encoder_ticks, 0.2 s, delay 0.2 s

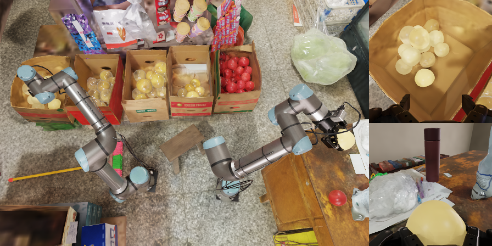R joints 24 -102 53 -89 -135 -146, 100 -657 622, -43 -76 -48, -86 50 -2, 72. L joints 136 -71 41 -80 -90 -179, 368 867 338, 23 24 -94, 70 -71 0, 87. Camera -326 -33 1596, 41 5 -91, 11 -99 0
2316,882,2654,1041,517,384,72,3596,1246,2515,1136,1020,16,87

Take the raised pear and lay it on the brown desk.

2071,802,2812,821,667,191,45,3607,1289,2466,1165,1019,15,88
